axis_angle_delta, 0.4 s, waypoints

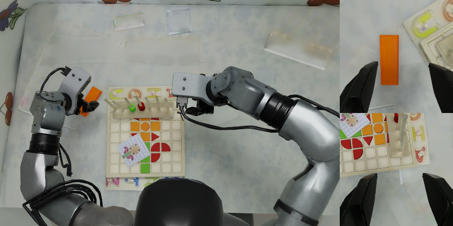R 289 17 158, -2 54 -84, 99 -8 -8, 49. L 306 301 75, 31 -21 -93, -52 -85 1, 58. Camera 132 -13 876, 17 10 -98, 4 -99 -10

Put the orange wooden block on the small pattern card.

right position: 0.0 0.0 0.0; rotation: 0.02 0.51 -0.86 0.1; gripper: 4.9
left position: 0.2 1.8 -2.5; rotation: 0.45 0.47 0.76 3.2; gripper: 5.6
